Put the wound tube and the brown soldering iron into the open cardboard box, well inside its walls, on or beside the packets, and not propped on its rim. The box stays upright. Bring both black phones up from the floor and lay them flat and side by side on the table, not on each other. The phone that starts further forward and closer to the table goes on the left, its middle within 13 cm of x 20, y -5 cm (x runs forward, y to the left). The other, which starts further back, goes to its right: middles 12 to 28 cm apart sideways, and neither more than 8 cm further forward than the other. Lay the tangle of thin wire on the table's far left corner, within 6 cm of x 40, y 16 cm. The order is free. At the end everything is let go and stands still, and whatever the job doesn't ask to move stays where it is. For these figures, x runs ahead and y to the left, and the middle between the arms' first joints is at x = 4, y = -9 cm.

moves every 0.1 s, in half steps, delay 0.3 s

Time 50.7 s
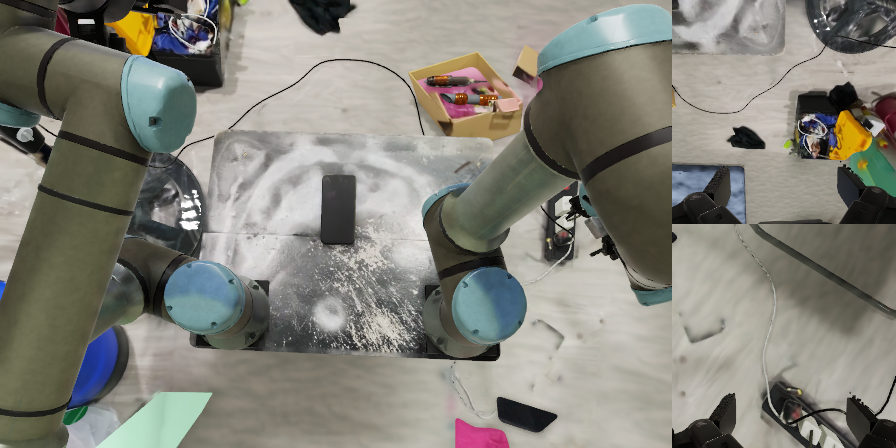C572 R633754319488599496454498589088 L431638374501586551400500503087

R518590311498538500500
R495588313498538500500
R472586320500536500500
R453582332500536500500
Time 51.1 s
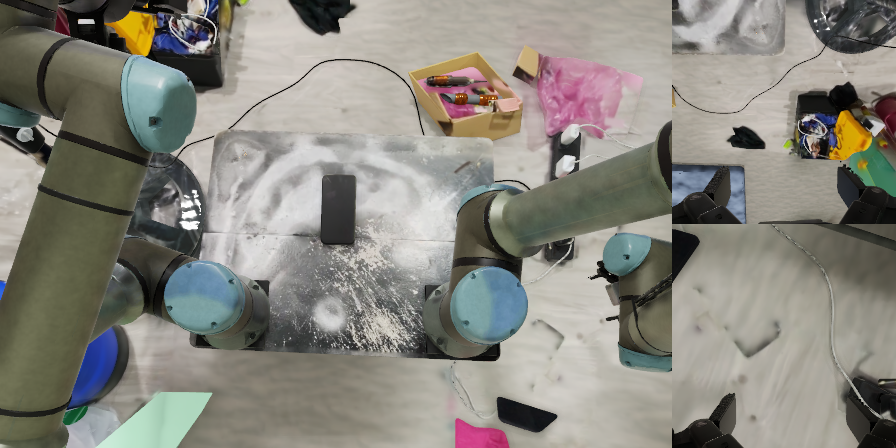C572 R645771286488599498476499597088 L431638374501586551400500503087

R437576348500534500500
R425568368500532502500
R420562390500530502500
R418554408500526500500
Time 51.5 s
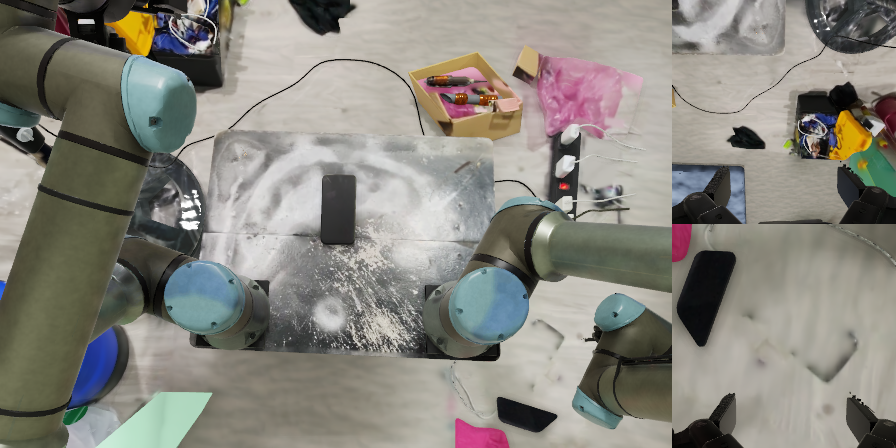C572 R640786253489599501500499600088 L431638374501586551400500503087

R422548425500524500500
R430538441500520500500
R442532459500518502500
R457522473500512500500
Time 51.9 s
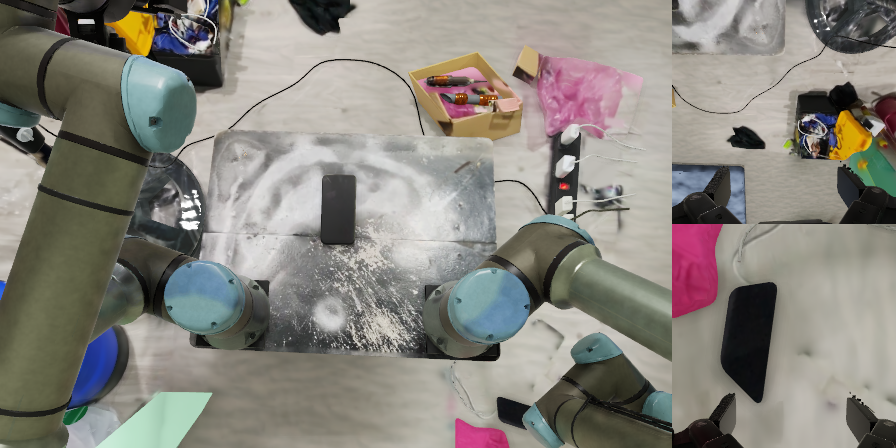C572 R626797232489599502518500598088 L431638374501586551400500503087

R473514485500506500500
R487506493
R496502499
hold
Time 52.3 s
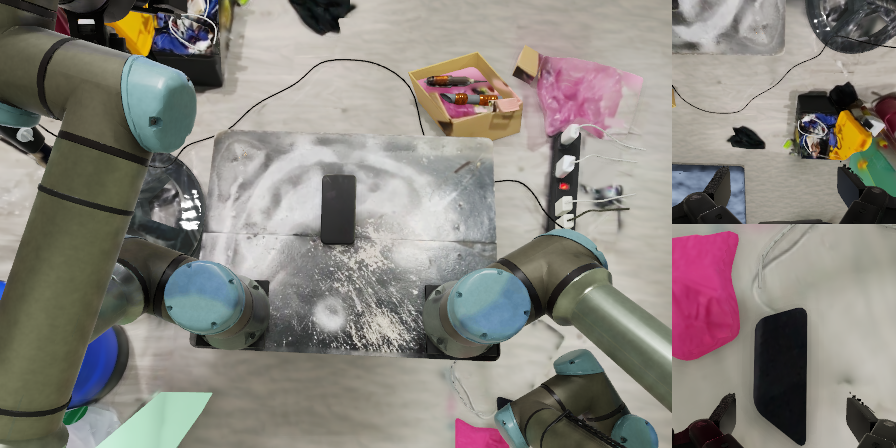C572 R616802225489599503528500596088 L431638374501586551400500503087

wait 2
R495508503
R489516501
R485522501502500500494
R485522501500500500494
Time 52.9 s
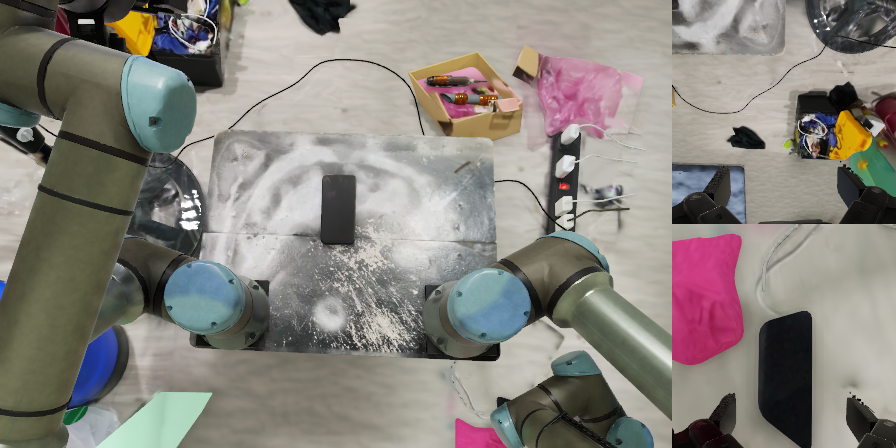C572 R615803224489599503529500596088 L431638374501586551400500503087

R488522499500500500491
R487522501
R488522499500502500493
R487522501
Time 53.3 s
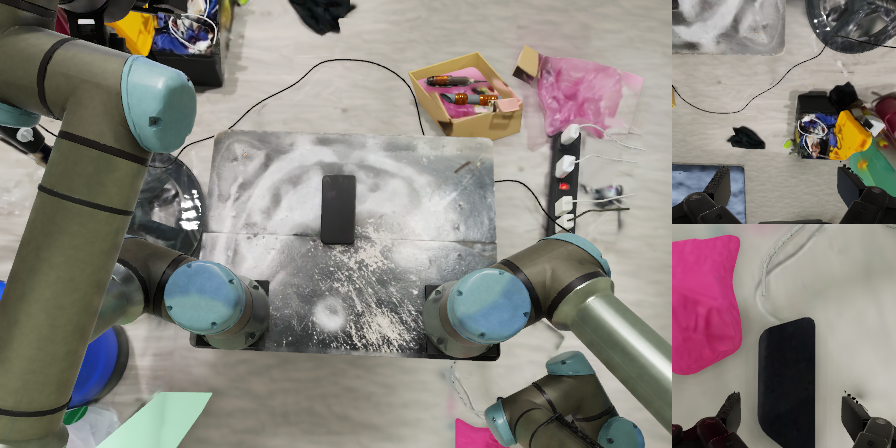C572 R613806225489599503529500596081 L431638374501586551400500503087

R492514500
R496514499
R500516498
R500518498
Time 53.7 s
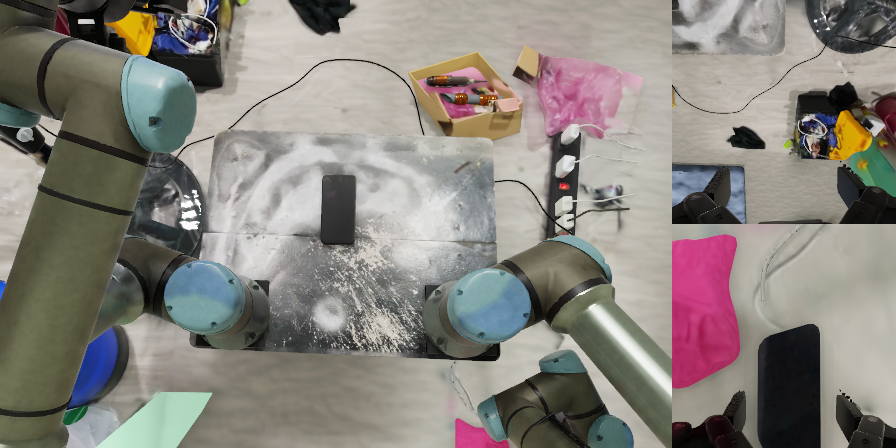C572 R610810225489599503529500596074 L431638374501586551400500503087

R500516500
R500516498
R500512498
R500508498
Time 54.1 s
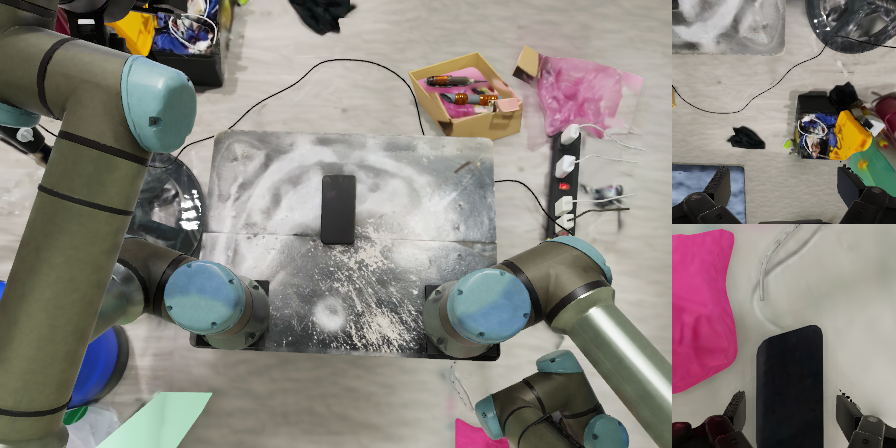C572 R610813225489599503529500596074 L431638374501586551400500503087

R500504500
R500504500500500500460
R500502498500500500460
R500502498500500500460
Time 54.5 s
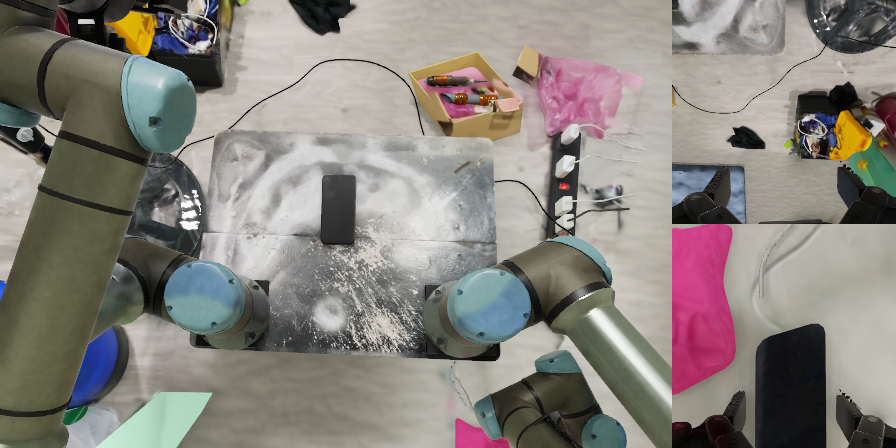C572 R610815225489599503529500596074 L431638374501586551400500503087

R500500500500500500460
R502486500500500500460
R500478500500500500460
R500466500
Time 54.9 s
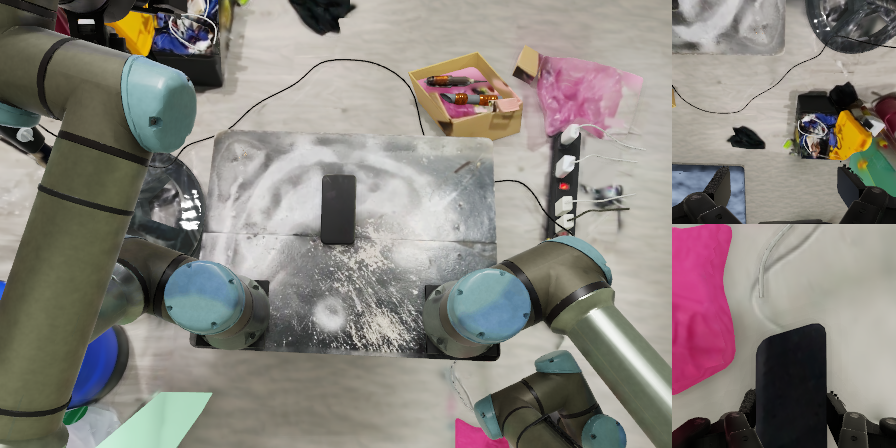C572 R610815225489599504529500596057 L431638374501586551400500503087

R500470500
R500480498
R500492498
hold
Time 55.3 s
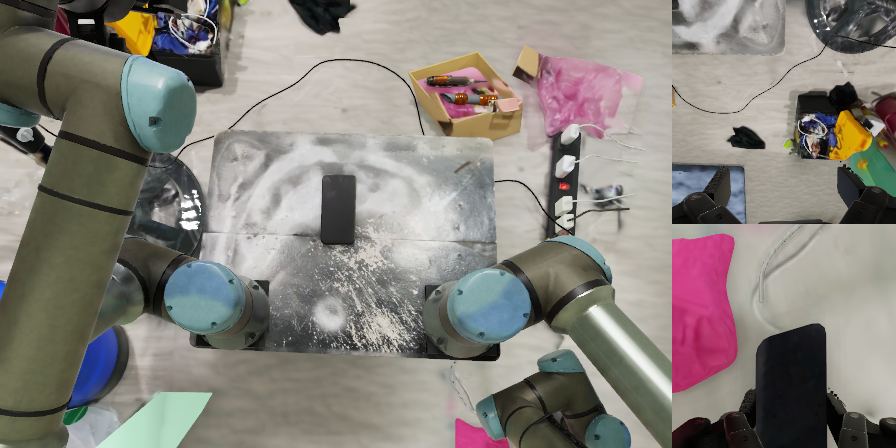C572 R610811225489599504529500596057 L431638374501586551400500503087

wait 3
R504498501500498500490
R515490506500494500490
R532480512500490500490
R551468521500484500490
R564456532500480500490
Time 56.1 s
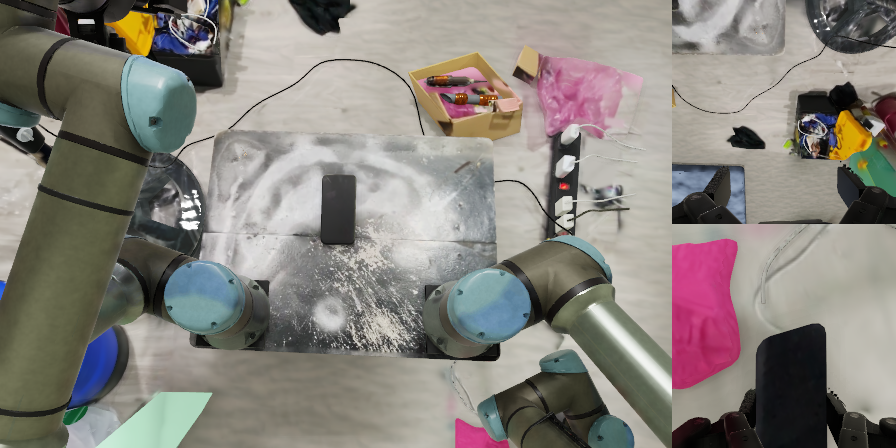C572 R611809225489599504529500596057 L431638374501586551400500503087

R577446548498474500490
R585434564498472500490
R589426584499468498490
R586414602500464498490
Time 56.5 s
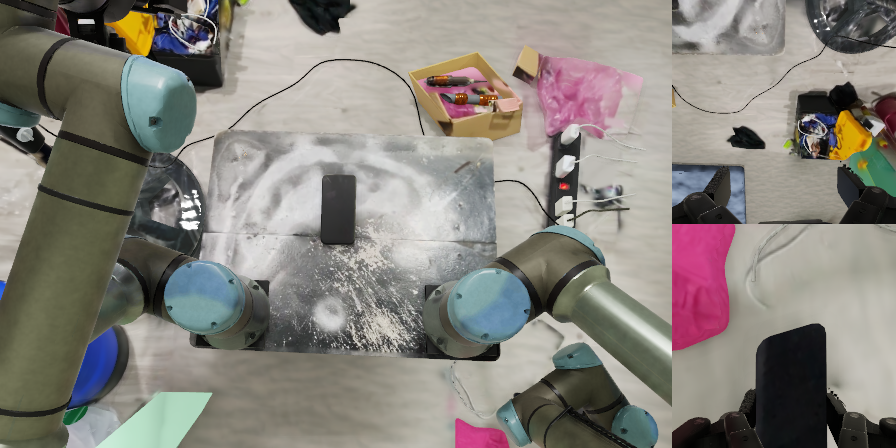C572 R620803230488599503518500598057 L431638374501586551400500503087

R580408625500462498490
R567400646500460500490
R550394665498458500490
R527390676500456498490
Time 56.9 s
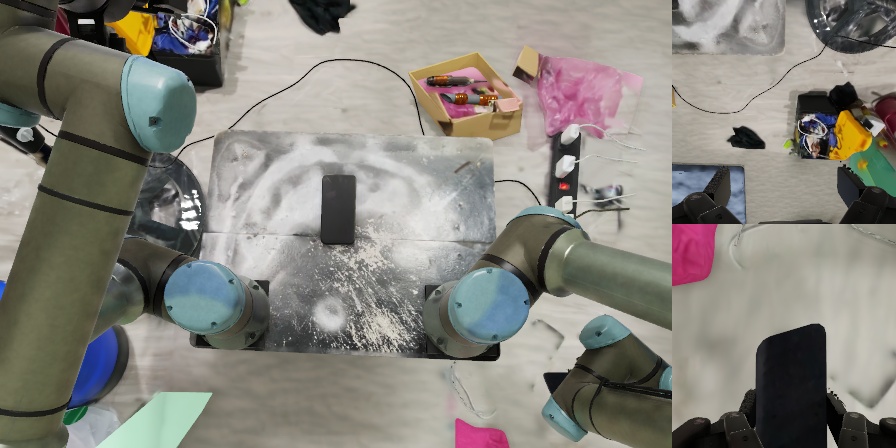C572 R635789246488599500497500600057 L431638374501586551400500503087

R500388683500456498490
R473388685500456498490
R443390682500456500490
R419394668500458500490
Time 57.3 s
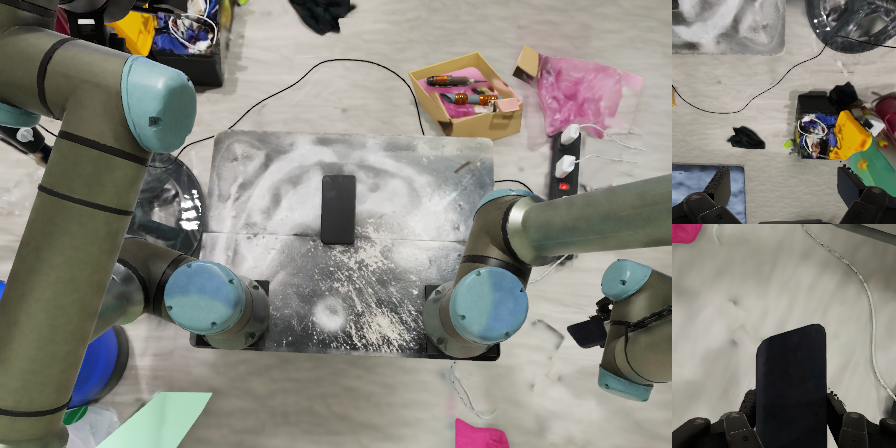C572 R643770277489599497470500596057 L431638374501586551400500503087

R399400652500460500490
R383406632500460498490
R374414609500462498490
R370424585500466498490
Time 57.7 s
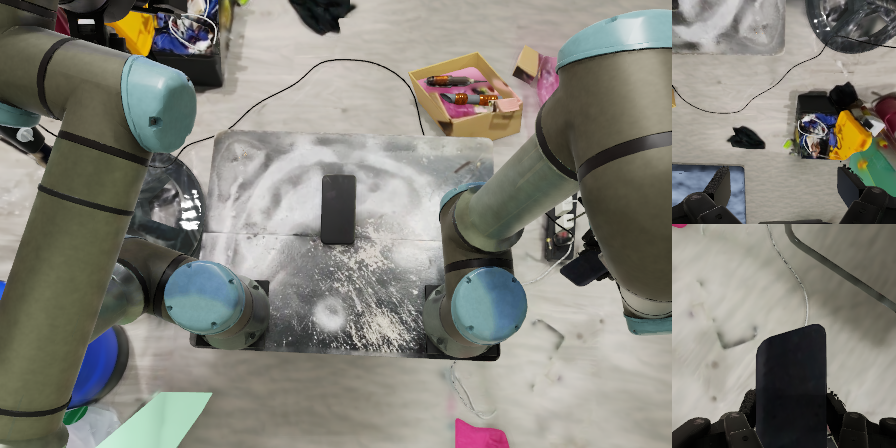C572 R632750309490599494445499584057 L431638374501586551400500503087

R373434563500470500490
R384444545500472500490
R398454530500476500490
R415464518500480500490
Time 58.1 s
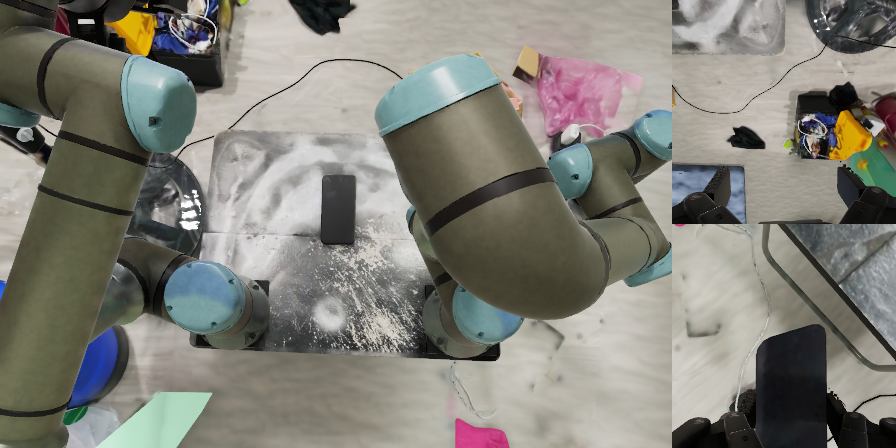C572 R608735328492599492427500569057 L431638374501586551400500503087

R438474509500486500490
R462484505500492500490
R485492502
R498496501
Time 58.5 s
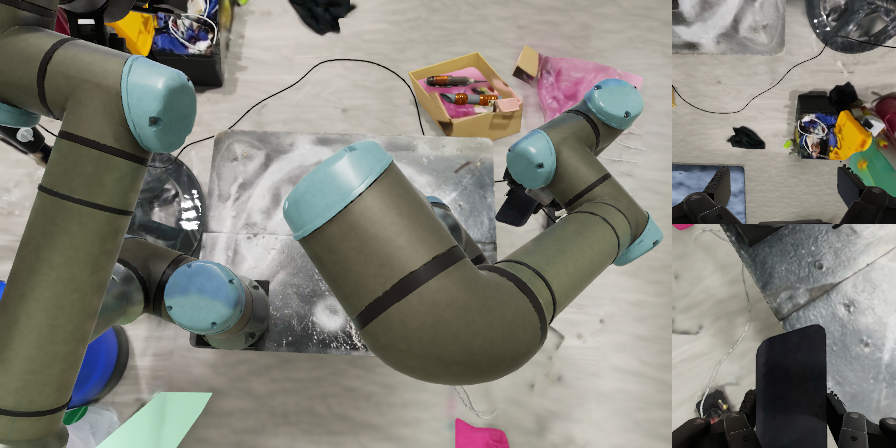C572 R590727333493599490418500557057 L431638374501586551400500503087

hold
hold
hold
R493502504500496498490
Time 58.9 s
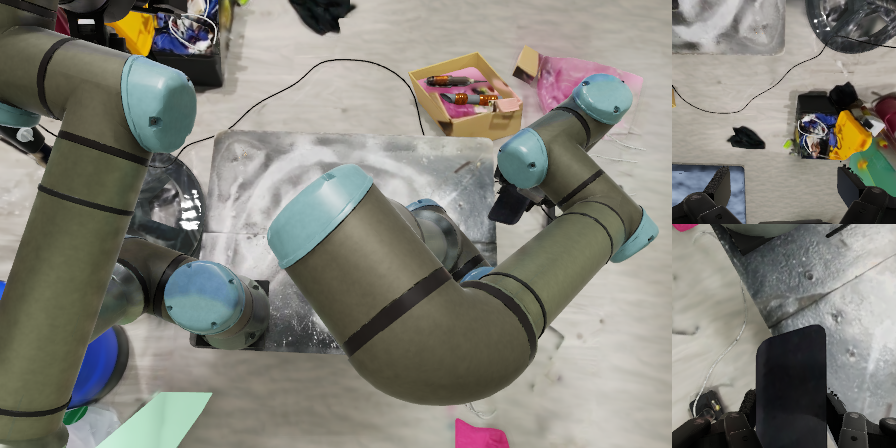C572 R587725334493599490417500555057 L431638374501586551400500503087

R472510512500490500490
R441520522500480500490
R411530527500472500490
R385536525500466500490
R371540515500462500490
R364540501500458502490
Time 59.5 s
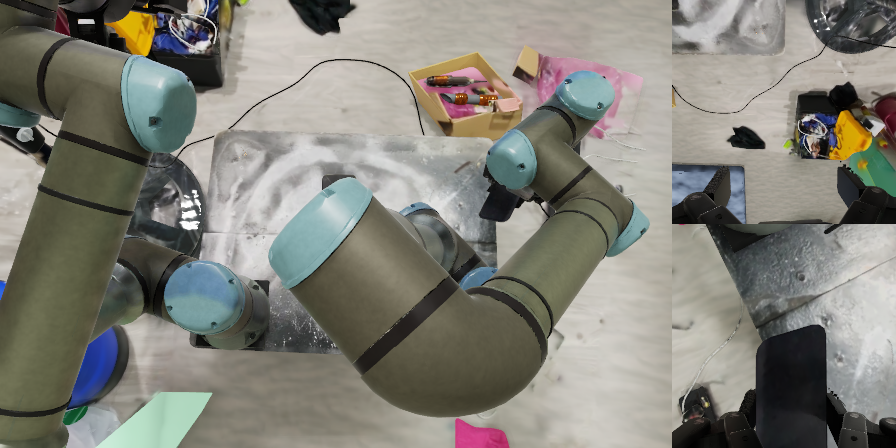C572 R580727337494599490412500548057 L431638374501586551400500503087

R365540487500458500490
R374536475498460500490
R392532469498466500490
R419526470500474500490
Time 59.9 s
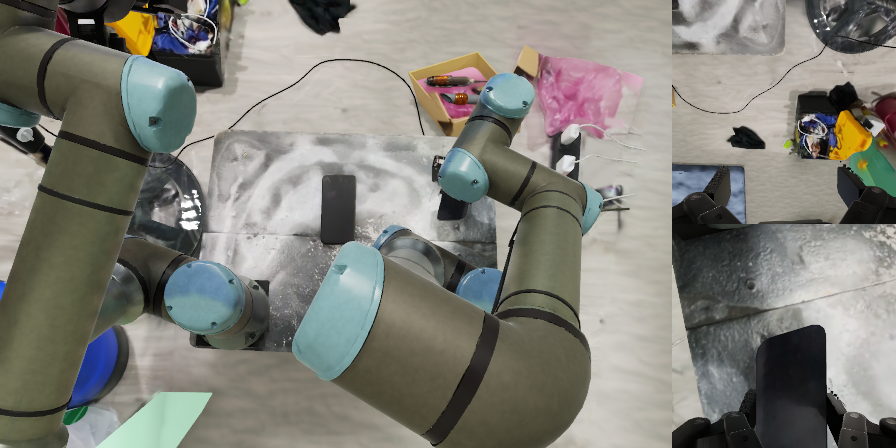C572 R557734339497599489403500525057 L431638374501586551400500503087

R450516477500484500490
R478508488500494500490
R495502497
hold
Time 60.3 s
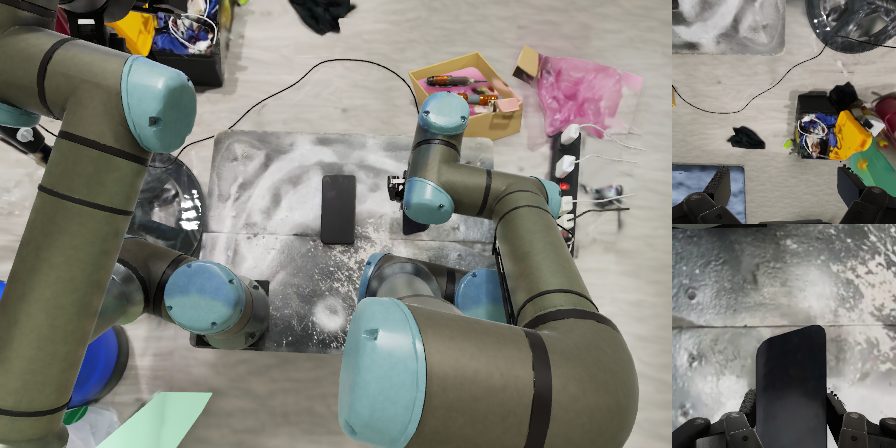C572 R539739334499599488400500505057 L431638374501586551400500503087

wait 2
R500508500
R500516500
R500520500
R500518500
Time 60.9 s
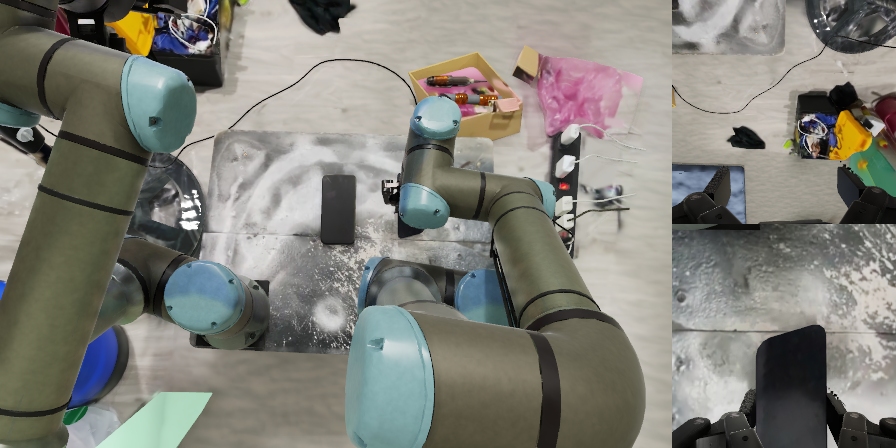C572 R537740333500599488400500503057 L431638374501586551400500503087

R500512500
R500510498
R500504500500500500517
R500504500500500500517
